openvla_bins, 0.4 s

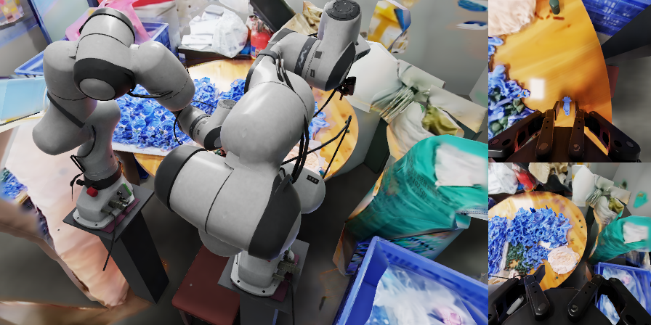R 252 -210 936, 16 28 95, 93 27 -24, 88. L -50 57 1223, 0 71 71, -28 68 -68, 36. Camera 920, 0 -71 -71

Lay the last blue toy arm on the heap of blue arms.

128 128 128 128 128 128 255 128 128 128 128 128 128 94
